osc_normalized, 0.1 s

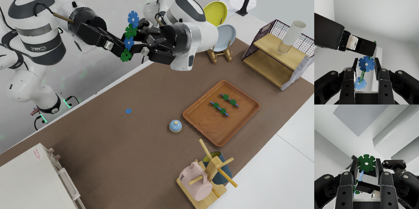R 558 -205 638, 100 6 6, 0 70 -71, 32. L 567 -186 661, 2 -90 43, 97 -9 -24, 32. Camera 877 -376 957, -42 36 -83, 65 76 -1

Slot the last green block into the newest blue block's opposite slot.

[0.000, 0.000, 0.000, 0.000, 0.000, 0.000, 0.99, 0.000, 0.000, 0.000, 0.000, 0.000, 0.000, 0.99]
